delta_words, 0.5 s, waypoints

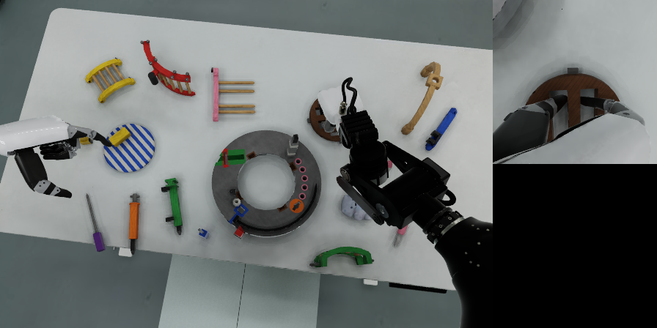R 169 802 357, -19 98 8, -14 -11 98, 13, tips -25 137 200, -32 170 214, -39 127 163, -60 130 156, -82 134 150. L -276 591 168, 65 57 -50, 56 8 83, 91, tips 26 92 187, 23 213 189, 37 127 148, 58 132 142, 80 136 135. Camera 773, -1 96 29, 100 1 0

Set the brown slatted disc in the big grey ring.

R near 3 tipaway 0 open 11t500500500i500501500
